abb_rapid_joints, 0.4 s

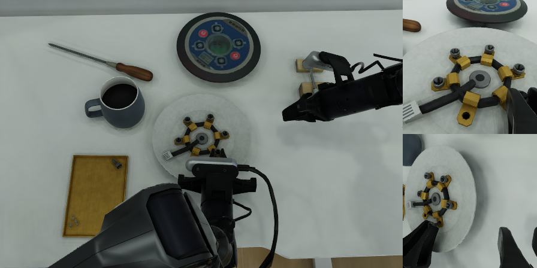R joints -4 136 -65 73 42 -81, 389 -184 88, 15 64 -76, 27 -76 -59, 26. L joints -67 154 -69 -67 -66 10, 317 -28 60, 92 -10 -38, -10 -100 1, 12. Camera 8 34 863, 41 -4 -91, -5 -100 2
T_ROB_R: MoveAbsJ [-4.4,136.0,-65.4,73.2,41.7,-80.9], vmax, fine, tool0;
T_ROB_R: g_MoveTo 25.6;
T_ROB_L: MoveAbsJ [-67.1,153.8,-68.9,-67.2,-65.8,9.9], vmax, fine, tool0;
T_ROB_L: g_MoveTo 12.2;

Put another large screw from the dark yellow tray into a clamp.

T_ROB_R: g_MoveTo 26.1;
T_ROB_L: MoveAbsJ [-66.6,154.2,-68.8,-66.4,-65.8,9.3], vmax, fine, tool0;
T_ROB_L: g_MoveTo 0.0;
